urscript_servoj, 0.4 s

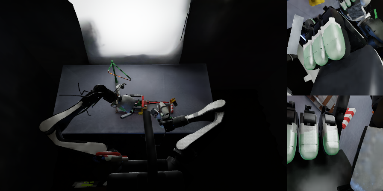R joints -44 -65 23 121 66 19, 349 -130 115, 99 -16 -2, 4 10 99, 39, tips 30 98 69, 35 36 77, 15 70 -3, 30 67 -19, 44 66 -31. L joints -3 -47 44 -48 67 161, 314 116 202, 33 10 -94, -37 -90 -22, 83, tips 2 -131 86, 3 -23 91, 16 -80 19, 36 -79 13, 54 -79 7. Camera -132 25 1203, 46 -3 -89, -1 -100 2
servoj([-0.7741, -1.1293, 0.4086, 2.1165, 1.1571, 0.3293]) # right
rq_move(153) # right
set_thumb([0.030, 0.098, 0.069]) # right
set_index([0.035, 0.036, 0.077]) # right
set_middle([0.015, 0.070, -0.003]) # right
set_ring([0.030, 0.067, -0.019]) # right
set_little([0.044, 0.066, -0.031]) # right
servoj([-0.0555, -0.8185, 0.7718, -0.8328, 1.1776, 2.8023]) # left
rq_move(38) # left
set_thumb([0.002, -0.131, 0.086]) # left
set_index([0.003, -0.023, 0.091]) # left
set_middle([0.016, -0.080, 0.019]) # left
set_ring([0.036, -0.079, 0.013]) # left
set_little([0.054, -0.079, 0.007]) # left

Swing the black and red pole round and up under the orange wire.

servoj([-0.7533, -1.1154, 0.4527, 2.1438, 1.1190, 0.2954]) # right
rq_move(161) # right
set_thumb([0.029, 0.099, 0.069]) # right
set_index([0.034, 0.036, 0.077]) # right
rq_move(24) # left
set_thumb([0.002, -0.130, 0.086]) # left
